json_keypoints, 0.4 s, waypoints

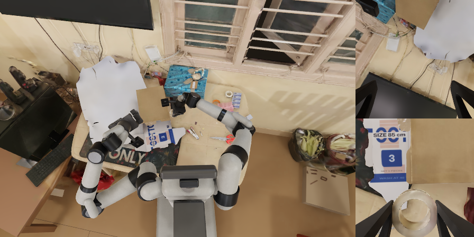R 460 67 198, -8 42 -90, 99 17 -1, 49. L 280 254 468, 77 2 -63, -35 85 -40, 89. Camera -153 21 1267, 47 2 -88, -1 -100 -2
{"right": {"points": [470.2, 16.6, 306.4, 426.3, 61.2, 198.4, 494.6, 72.8, 197.6]}, "left": {"points": [186.6, 252.3, 544.3, 260.5, 300.8, 446.5, 298.5, 208.1, 490.4]}}

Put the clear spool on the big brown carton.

{"right": {"points": [485.1, 68.8, 306.8, 451.6, 118.7, 198.9, 509.9, 122.4, 198.4]}, "left": {"points": [186.6, 252.3, 544.3, 260.5, 300.8, 446.5, 298.5, 208.2, 490.4]}}
